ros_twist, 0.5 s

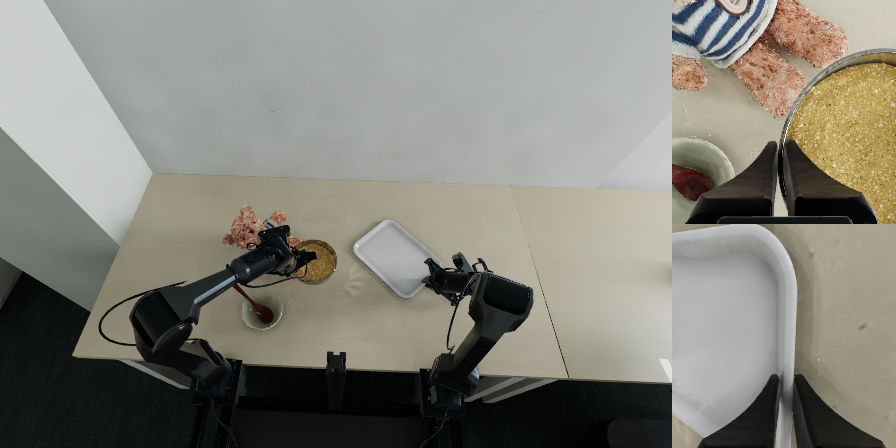R 306 -298 18, 39 39 -84, -61 -58 -55, 8. L 263 125 168, 33 0 -94, 27 -96 9, 4. Camera -179 -21 1050, 56 2 -83, 5 -100 1

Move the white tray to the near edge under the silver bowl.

right_twist: {linear: {x: 0.002, y: 0.004, z: 0.054}, angular: {x: 0.12, y: -0.13, z: 0.01}}
right_gripper: {position: 0.000}
left_twist: {linear: {x: 0.000, y: 0.000, z: 0.000}, angular: {x: 0.00, y: 0.00, z: 0.00}}
left_gripper: {position: 0.000}
